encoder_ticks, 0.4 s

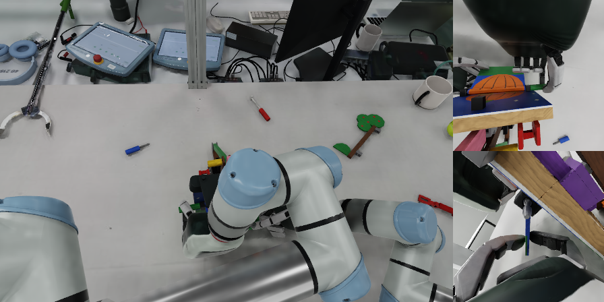R joints 34 -82 93 -19 99 -207, 419 -117 72, -38 91 -15, 65 15 -75, 6, tips 22 116 198, 29 135 200, 11 102 144, -14 105 142, -31 108 141. L joints -20 -177 -48 -258 107 -122, 446 49 120, 78 37 -50, -50 -11 -86, 15, tips -28 105 207, -31 134 209, -15 98 148, 10 103 143, 26 109 141. Camera 189 -13 804, 52 -6 -85, -5 -100 4
2436,1113,3102,1829,3174,-310,6,22,116,198,29,135,200,11,102,144,-14,105,142,-31,108,141,1820,29,1500,-883,3265,654,15,-28,105,207,-31,134,209,-15,98,148,10,103,143,26,109,141

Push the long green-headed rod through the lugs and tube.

2439,1110,3104,1830,3178,-311,21,23,114,200,29,140,202,11,102,144,-14,105,142,-31,108,141,1822,28,1493,-878,3264,654,30,-28,102,209,-31,138,211,-15,98,148,10,103,143,26,109,140
